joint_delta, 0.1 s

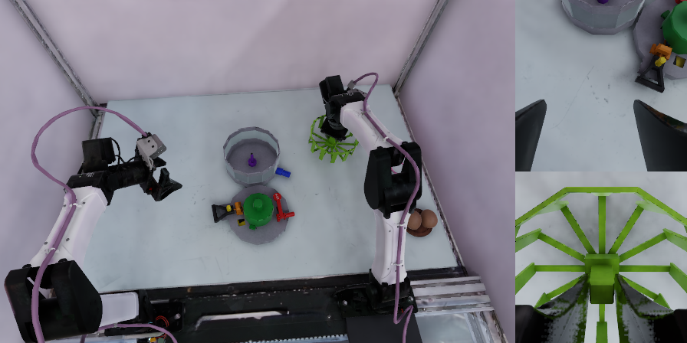R joints 9 126 107 -49 21 43, 496 -274 84, 40 -31 -86, -62 -78 -1, 20. L joints 5 81 58 -29 49 44, 343 225 177, 48 -73 -50, -84 -55 0, 83. Camera -91 5 923, 49 -2 -87, -7 -100 -1

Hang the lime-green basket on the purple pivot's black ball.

R536491630368490473487 L500500500501500500501
